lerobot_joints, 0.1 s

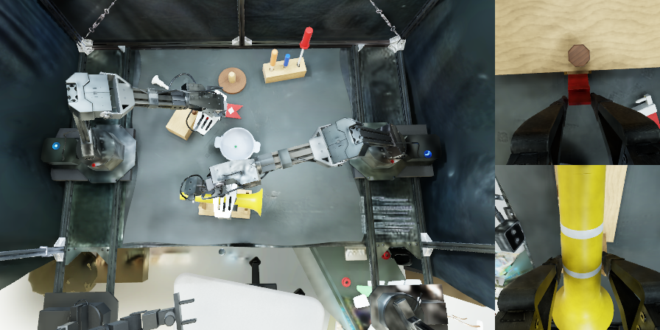R joints 14 42 -41 10 93 20, -173 27 119, -15 -13 -98, 99 -10 -14, 39. L joints 13 22 13 12 70 -145, 117 122 35, 15 28 -95, 88 -48 0, 23. Camera -266 -8 1058, 21 -1 -98, -1 -100 1
{"right_j1.pos": 13.7, "right_j2.pos": 41.6, "right_j3.pos": -41.1, "right_j4.pos": 10.4, "right_j5.pos": 93.3, "right_j6.pos": 20.2, "right_grip.pos": 64, "left_j1.pos": 12.6, "left_j2.pos": 21.9, "left_j3.pos": 12.7, "left_j4.pos": 12.4, "left_j5.pos": 70.0, "left_j6.pos": -145.0, "left_grip.pos": 38}

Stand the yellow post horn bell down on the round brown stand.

{"right_j1.pos": 13.4, "right_j2.pos": 41.3, "right_j3.pos": -46.1, "right_j4.pos": 10.5, "right_j5.pos": 98.4, "right_j6.pos": 21.8, "right_grip.pos": 0, "left_j1.pos": 15.9, "left_j2.pos": 17.0, "left_j3.pos": 18.5, "left_j4.pos": 7.7, "left_j5.pos": 62.1, "left_j6.pos": -140.1, "left_grip.pos": 0}
